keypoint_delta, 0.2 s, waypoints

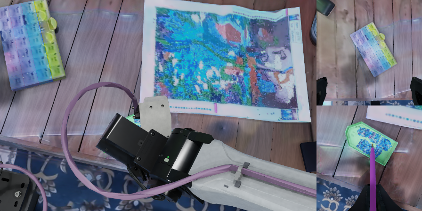R 38 638 142, -5 93 37, 99 -1 15, 6. L -280 400 350, 11 89 44, 98 -2 -21, 90. Camera 717, 7 94 33, 100 -8 0

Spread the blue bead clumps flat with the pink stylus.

R560487529496487526484487526 L500500500505500499496500501
